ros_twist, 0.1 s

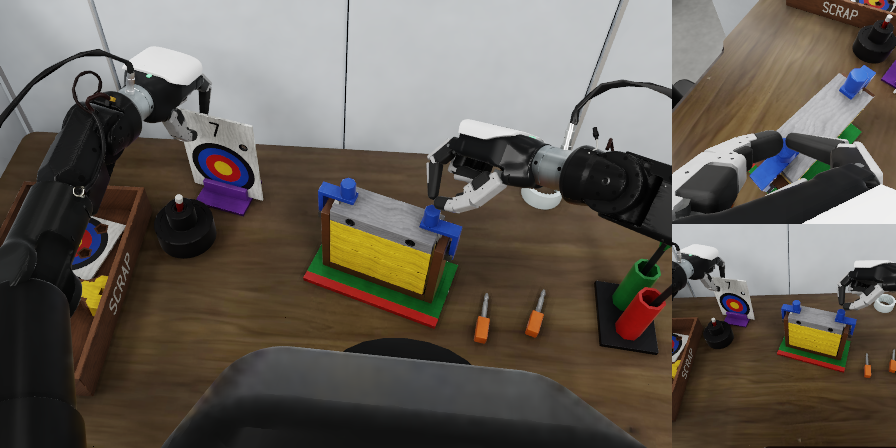R 507 -88 208, -30 67 -68, 91 40 0, 3, tips -5 132 176, -4 153 173, -14 122 115, -33 124 111, -52 128 109. L 692 259 161, 19 -20 -96, 92 -30 25, 30, tips 10 118 180, 8 166 176, 17 123 114, 36 124 110, 55 128 108. Camera -3 21 815, 61 2 -79, 4 -100 0

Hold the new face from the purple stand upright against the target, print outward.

right_twist: {linear: {x: 0.000, y: 0.000, z: 0.000}, angular: {x: 0.00, y: 0.00, z: 0.00}}
right_gripper: {position: 0.003}
right_thumb: {thumb_x: 0.000, thumb_y: 0.000, thumb_z: 0.000}
right_index: {index_x: 0.000, index_y: 0.000, index_z: 0.000}
right_middle: {middle_x: 0.000, middle_y: 0.000, middle_z: 0.000}
right_ring: {ring_x: 0.000, ring_y: 0.000, ring_z: 0.000}
right_little: {little_x: 0.000, little_y: 0.000, little_z: 0.000}
left_twist: {linear: {x: 0.000, y: -0.003, z: -0.003}, angular: {x: 0.00, y: 0.00, z: 0.00}}
left_gripper: {position: 0.000}
left_thumb: {thumb_x: -0.003, thumb_y: 0.052, thumb_z: -0.030}
left_index: {index_x: -0.003, index_y: -0.037, index_z: -0.018}
left_middle: {middle_x: 0.000, middle_y: 0.000, middle_z: 0.000}
left_ring: {ring_x: 0.000, ring_y: 0.000, ring_z: 0.000}
left_little: {little_x: 0.000, little_y: 0.000, little_z: 0.000}
